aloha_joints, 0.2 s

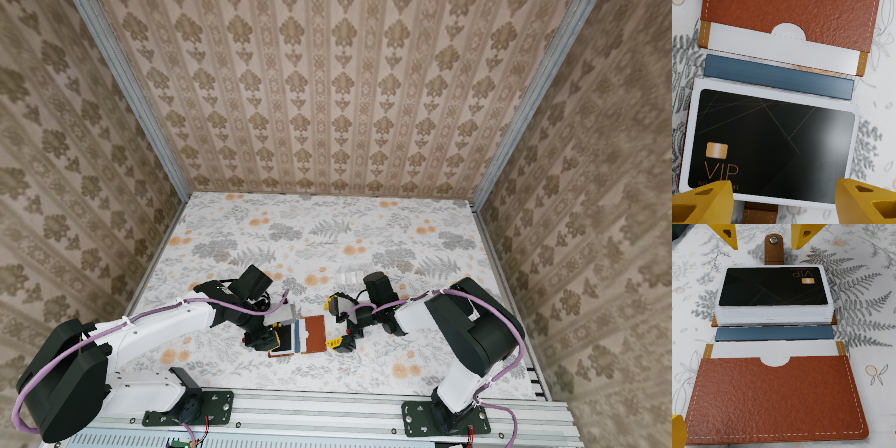R joints 29 99 30 22 -53 -42, 201 -20 38, -9 90 -43, 99 11 2, 92. L joints -39 73 39 -40 17 33, 169 124 54, 3 -39 -92, -95 -31 10, 45. Camera -116 -40 837, 65 1 -76, 3 -100 1
[-0.682, 1.280, 0.688, -0.703, 0.295, 0.571, 0.48, 0.501, 1.722, 0.521, 0.392, -0.926, -0.738, 0.99]

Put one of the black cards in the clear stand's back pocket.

[-0.736, 1.310, 0.738, -0.772, 0.213, 0.703, 0.47, 0.516, 1.728, 0.500, 0.398, -0.931, -0.732, 1.00]
